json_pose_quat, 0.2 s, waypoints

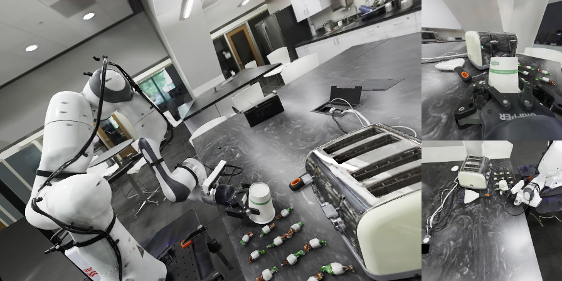R 427 1 62, 60 -78 -20, -79 -61 0, 75. Camera 309 -533 512, 13 94 -31, 84 -27 -47
{"arm": {"position": [0.427, 0.001, 0.062], "rotation": [0.279, 0.695, -0.342, 0.568], "gripper": 0.075}}

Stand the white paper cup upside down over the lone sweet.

{"arm": {"position": [0.420, 0.008, 0.053], "rotation": [0.280, 0.695, -0.347, 0.564]}}
